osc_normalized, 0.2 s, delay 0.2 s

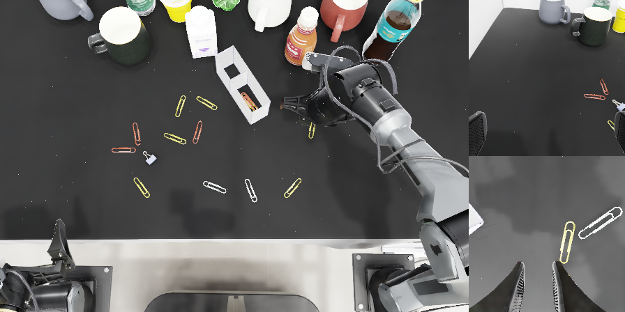R 327 -160 73, 13 13 -98, -13 -98 -15, 20. L 108 314 202, 86 6 -51, 9 -100 3, 99. Camera 54 -5 893, 24 -1 -97, -3 -100 0

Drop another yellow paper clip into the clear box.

[-0.013, -0.025, -0.047, -0.005, 0.010, -0.047, 0.60, 0.000, 0.000, 0.000, 0.000, 0.000, 0.000, -1.00]
